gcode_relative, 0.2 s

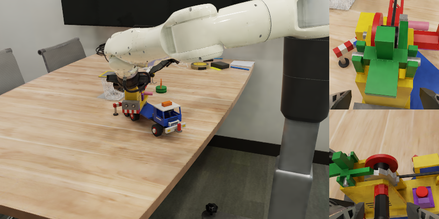R 507 -39 197, 70 32 -64, 20 -94 -26, 30. L 559 47 145, 23 -67 -71, -95 -32 -1, 57. Camera 47 1043 529, 33 -86 -38, -93 -36 -1

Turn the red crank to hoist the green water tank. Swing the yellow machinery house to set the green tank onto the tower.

T1 G91 G1 X2.5 Y2.0 Z-2.7 A0.0 B0.0 C0.0 S30.0
T2 G91 G1 X0.5 Y-2.8 Z-2.6
